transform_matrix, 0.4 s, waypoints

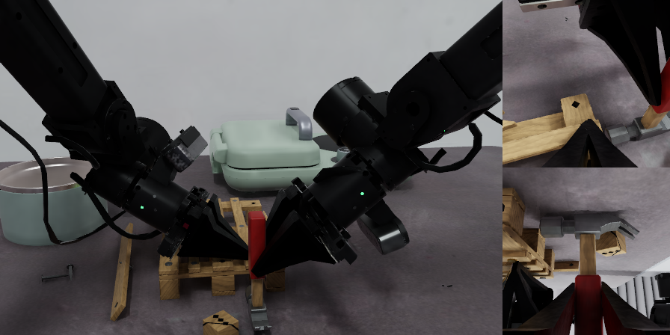R 220 -11 69, 0 76 -65, -100 0 1, 20. L 282 0 49, -23 -83 -50, -97 26 0, 0. Camera -227 59 315, 94 -13 -30, -13 -99 0
right matrix: -0.004 -1.000 -0.003 0.220 -0.646 0.001 0.764 -0.011 -0.764 0.005 -0.646 0.069; gripper: 0.020
left matrix: -0.127 -0.965 -0.228 0.282 -0.485 0.261 -0.835 0.000 0.865 0.005 -0.501 0.049; gripper: 0.000

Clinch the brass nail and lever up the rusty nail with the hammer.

right matrix: -0.005 -1.000 -0.003 0.220 -0.646 0.000 0.763 -0.011 -0.763 0.006 -0.646 0.069; gripper: 0.008
left matrix: -0.134 -0.964 -0.231 0.284 -0.479 0.267 -0.836 0.005 0.867 -0.001 -0.498 0.032
